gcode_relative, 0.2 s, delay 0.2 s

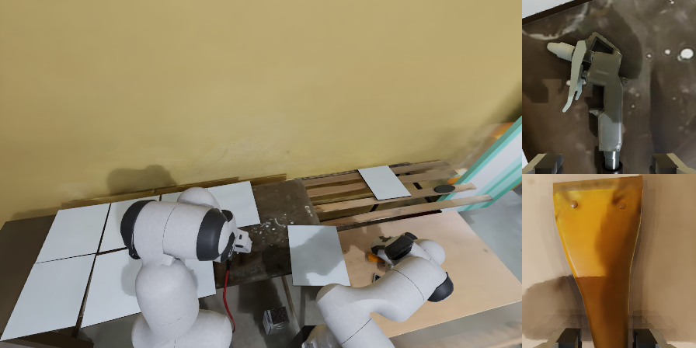R 419 -706 -216, 1 3 -100, 94 -34 0, 32. L 351 158 63, -1 0 -100, -15 -99 1, 56. Camera -110 48 1088, 67 -3 -74, -1 -100 3

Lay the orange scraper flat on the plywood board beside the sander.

T1 G91 G1 X0.0 Y0.0 Z0.0 A-0.1 B0.2 C0.0 S0.0
T2 G91 G1 X0.4 Y-0.1 Z0.1 A0.0 B0.0 C0.0 S56.6
